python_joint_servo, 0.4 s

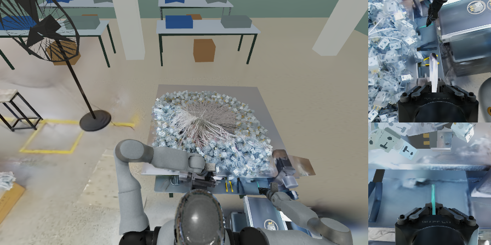R joints -159 -4 77 91 91 -8 3, 441 -543 -21, 60 0 -80, 0 -100 0, 7. L joints 125 76 -87 -108 -92 32 9, 393 -153 227, 17 -46 -87, -96 12 -25, 14. Camera -129 46 1280, 69 0 -72, 2 -100 2
right.servo_j([-2.780, -0.072, 1.349, 1.581, 1.590, -0.141, 0.047])
right.gripper.move(0.007)
left.servo_j([2.177, 1.329, -1.521, -1.881, -1.598, 0.555, 0.158])
left.gripper.move(0.014)

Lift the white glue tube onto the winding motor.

right.servo_j([-2.742, -0.009, 1.374, 1.632, 1.498, -0.200, 0.016])
right.gripper.move(0.042)
left.gripper.move(0.000)
